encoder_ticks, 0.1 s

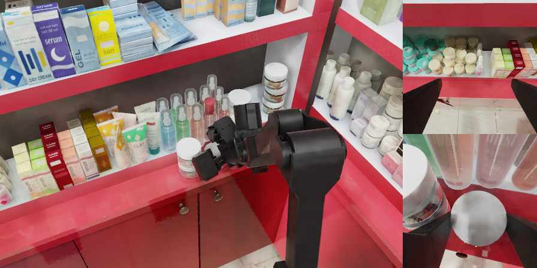R joints -15 110 47 14 -18 -19, 430 -289 -5, 69 14 -71, 20 -98 0, 55. L joints 1 70 73 -45 -1 0, 349 238 272, 75 3 -66, 2 -100 -2, 86. Camera -125 -4 724, 63 -28 -73, -41 -91 -1
1876,3297,2588,2212,1838,1828,55,2056,2841,2880,1539,2035,2052,86

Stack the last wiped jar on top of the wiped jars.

1870,3255,2582,2169,1836,1824,48,2056,2841,2880,1539,2035,2052,86
